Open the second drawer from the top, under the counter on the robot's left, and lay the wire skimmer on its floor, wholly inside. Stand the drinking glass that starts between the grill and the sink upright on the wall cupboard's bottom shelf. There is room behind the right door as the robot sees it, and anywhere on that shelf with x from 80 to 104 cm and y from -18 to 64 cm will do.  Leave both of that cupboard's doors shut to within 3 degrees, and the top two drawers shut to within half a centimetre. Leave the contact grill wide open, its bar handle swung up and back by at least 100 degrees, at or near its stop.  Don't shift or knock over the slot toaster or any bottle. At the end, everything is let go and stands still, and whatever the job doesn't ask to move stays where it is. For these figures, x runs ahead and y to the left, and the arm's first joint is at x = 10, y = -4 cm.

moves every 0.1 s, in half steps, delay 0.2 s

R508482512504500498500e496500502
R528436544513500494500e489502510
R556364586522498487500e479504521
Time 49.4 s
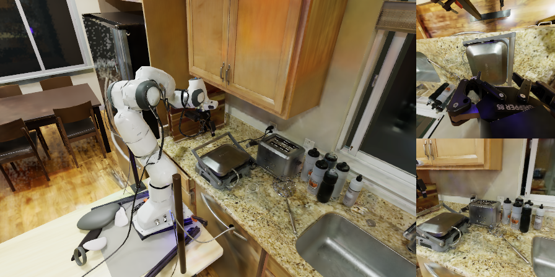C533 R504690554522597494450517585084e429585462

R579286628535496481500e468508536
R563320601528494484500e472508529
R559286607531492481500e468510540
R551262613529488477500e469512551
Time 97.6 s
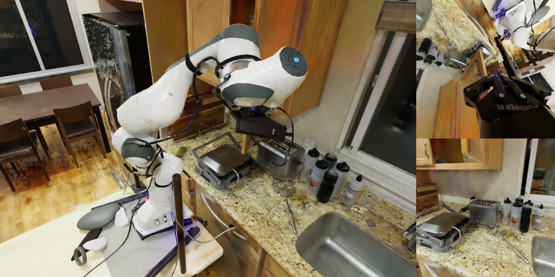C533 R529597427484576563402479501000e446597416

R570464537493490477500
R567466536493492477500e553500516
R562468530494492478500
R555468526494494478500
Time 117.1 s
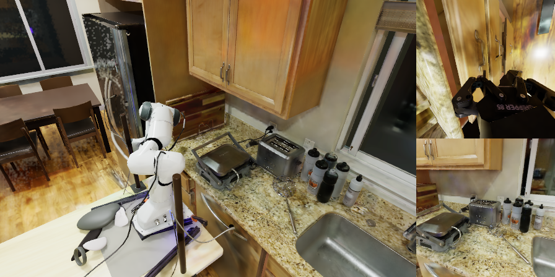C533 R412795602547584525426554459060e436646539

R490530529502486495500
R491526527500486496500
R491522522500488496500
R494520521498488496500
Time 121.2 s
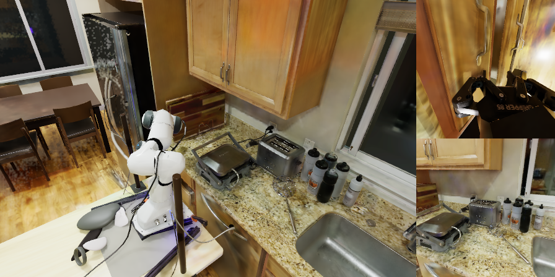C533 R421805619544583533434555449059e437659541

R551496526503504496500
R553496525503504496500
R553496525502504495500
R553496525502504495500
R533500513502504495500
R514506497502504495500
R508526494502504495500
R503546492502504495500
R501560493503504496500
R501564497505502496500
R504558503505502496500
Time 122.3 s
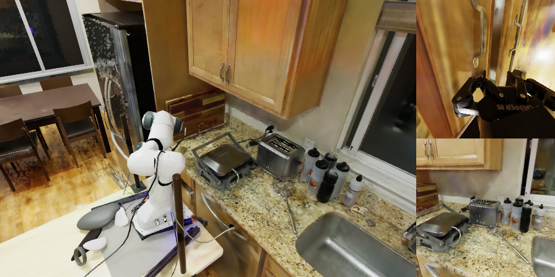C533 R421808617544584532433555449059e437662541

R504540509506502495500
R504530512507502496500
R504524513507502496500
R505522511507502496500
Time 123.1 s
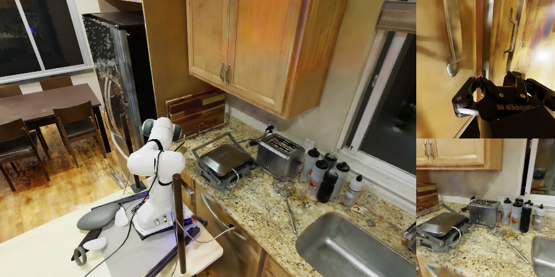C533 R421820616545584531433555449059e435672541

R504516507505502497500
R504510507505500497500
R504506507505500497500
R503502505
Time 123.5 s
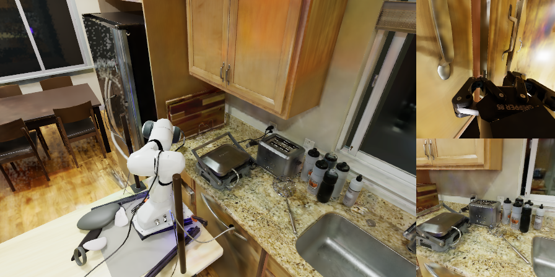C533 R421823617545584531433555450059e435675540

R503502505
R503500505
R504500503
hold
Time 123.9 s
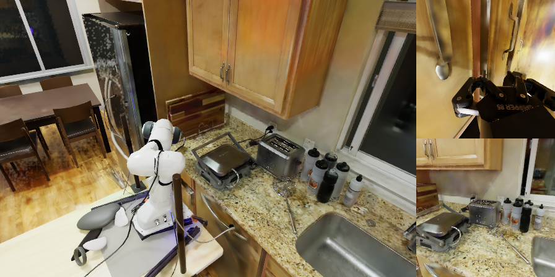C533 R421823617546583532434555450060e435676540

hold
hold
R475498481492502506500
R450498462485502514500
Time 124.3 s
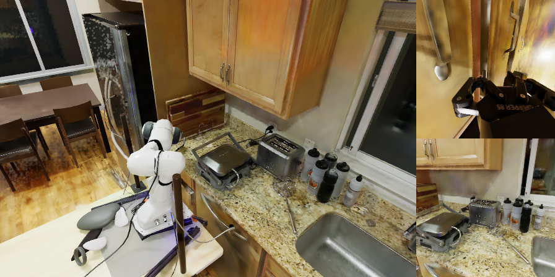C533 R421823617546582533434557450060e435676540

R431498445477504520500
R412498430469502527500
R397496417465500533500
R389496410463500534500
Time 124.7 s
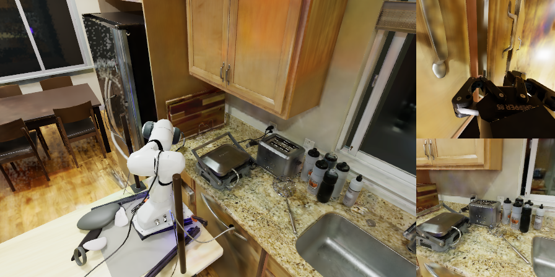C533 R418823616545584530431554451060e435676540

R387496406464498536500
R386496404464498536500
R391496406465498537500
R394494407467496536500
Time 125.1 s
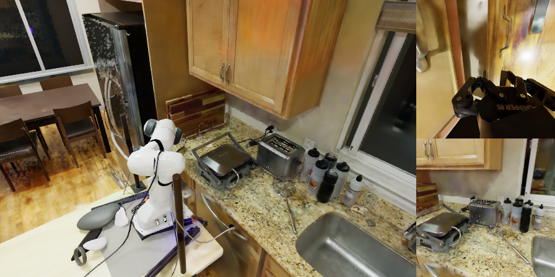C533 R404823606534593516424537446060e438675541

R398494410468496536500e521488501
R399494412471498536500
R399492412473498536500
R397492413475498535500
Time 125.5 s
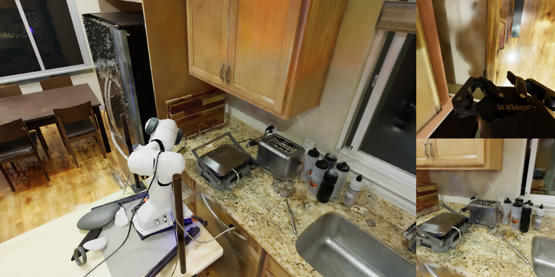C533 R393822598524597506421523443060e439674541

R397490413475498535500
R396490411475498535500
R397490413477498536500
R401488417477498536500e511504499
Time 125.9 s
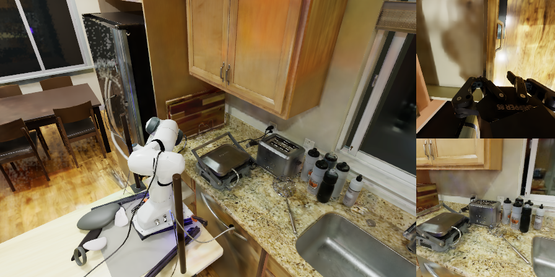C533 R381821589513599497419509442060e439674541

R422490432481498529500e507500501
R430488439484496526500
R440486450486496522500
R444484454488496521500
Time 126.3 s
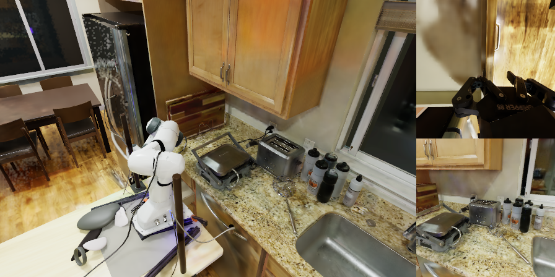C533 R370821581502599489419495442060e439676541

R446484458487498520500
R449484460489498519500
R453486463489498519500e498492501
R456486466489498519500e496490502
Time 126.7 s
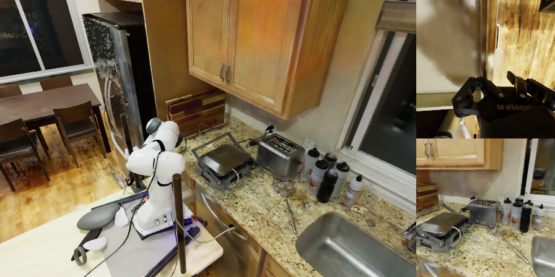C533 R365821577498599486419490442060e439676541

R460486468491498518500
R463486469494496514500
R464486471494496514500
R470486475495496512500
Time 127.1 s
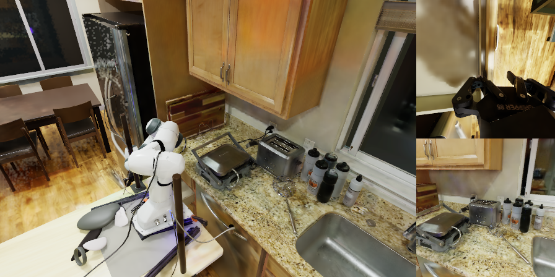C533 R362821574494598482419485443060e439677540

R473488477495496512500
R477488480496498511500
R478488482496498511500
R478488482496498511500
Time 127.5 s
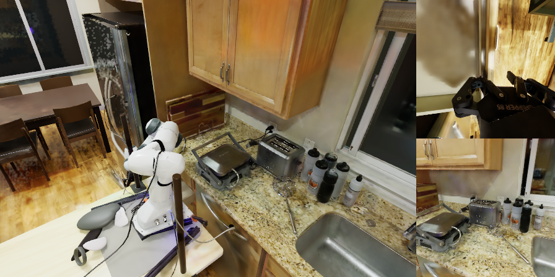C533 R361821573493598482420483443060e438677540

R478488482496498511500
R480488483497498508500
R488488488498498505500
R495490494
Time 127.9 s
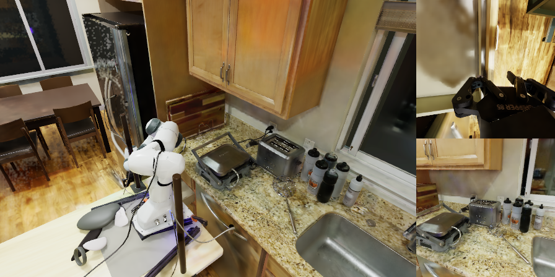C533 R359820572490598481420481443060e438677540

R503490501
R506492504
R507492505
R507494505
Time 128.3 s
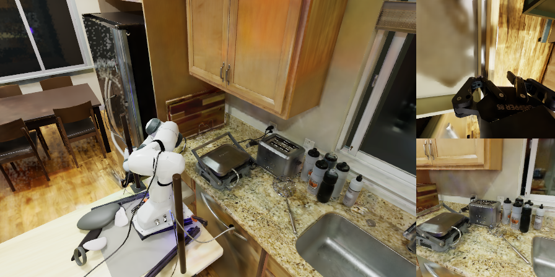C533 R357820570488597480421478443060e438677540

R507494505
R507498505
R507500505
R507502505
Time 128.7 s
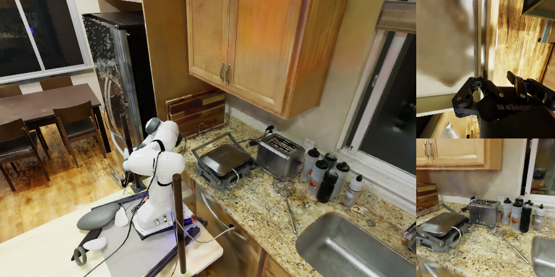C533 R357819570488597480421478442060e438676541

R507504505
R506504504
R506504504
R504504505
R503504505
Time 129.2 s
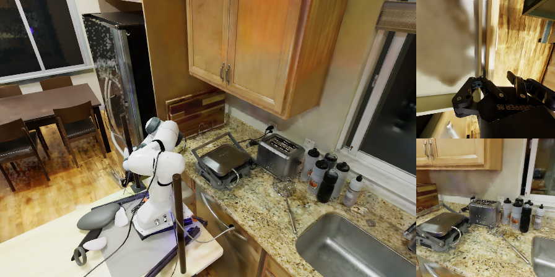C533 R357819570488597480421479442060e438675541

R501502506
R500502504
hold
hold
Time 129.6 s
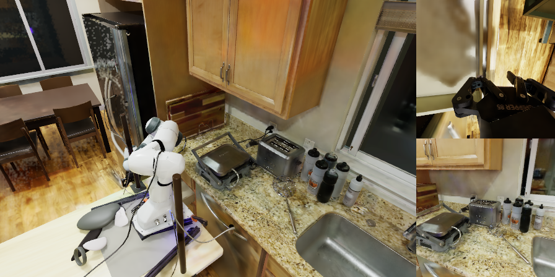C533 R358819570489597480421479442060e439675541

hold
hold
R513468509500500500486
R529432519500500500486
R554396523501504497489
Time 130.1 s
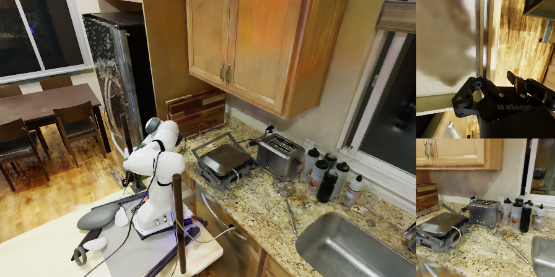C533 R358819571489597480421479442058e439674541

R574370519501506493500
R597356506501510488500
R609354495501512484500
R615354486500512482500
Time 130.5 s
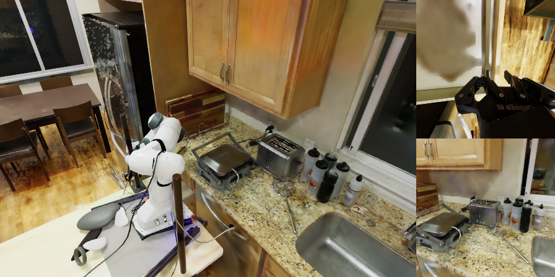C533 R364808577490598482419482444045e444666541

R617356480502514481500
R617358480504514480500
R617360480504514480500
R617360480503514479500
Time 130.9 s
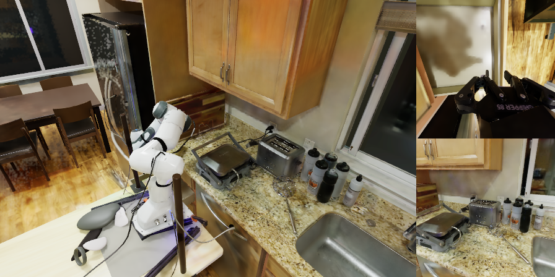C533 R381787581498599485414490450045e454645537

R617360480503516479500
R616360483506516479500
R616362483506516479500
R617364485506514479500
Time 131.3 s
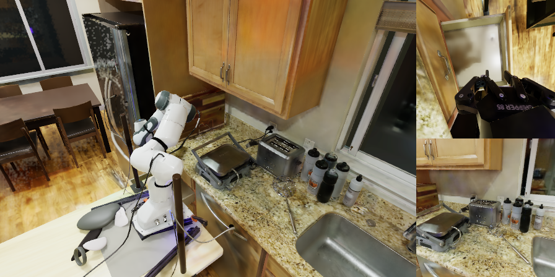C533 R396770582505599486410499457045e459629530

R615364486506514479500
R615366486506514479500
R615368486506512479500
R618372478505510482500
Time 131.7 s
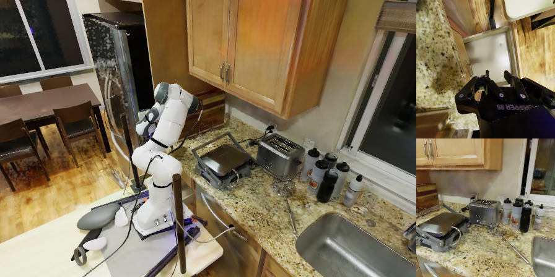C533 R412751583514598488406509466045e462613518

R620376472504508485500
R625382461501506488500
R630386452500506491500
R634392445499506494500
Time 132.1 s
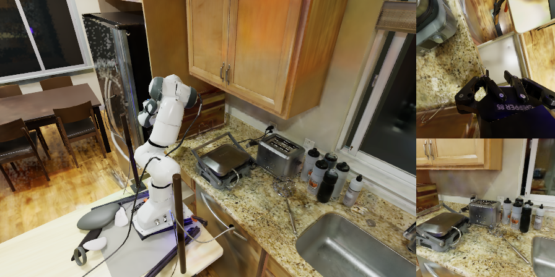C533 R430731583520597488404517476045e459599502

R635396440499504494500
R637398439501504493500
R637400439502504490500
R641402437502504490500
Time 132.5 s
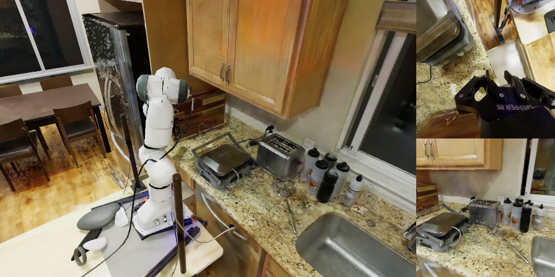C533 R446717578517597486403515482045e451590487

R642404435502504490500
R626426434501502493500
R607448436501500497500
R589468436502500499500
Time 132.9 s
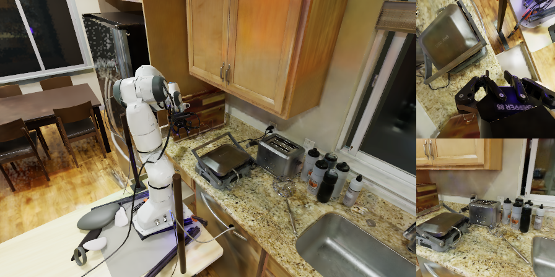C533 R466703571519597485402517487045e433586475

R560484450
R557496448501498502500
R558502445
R567506438502498504500
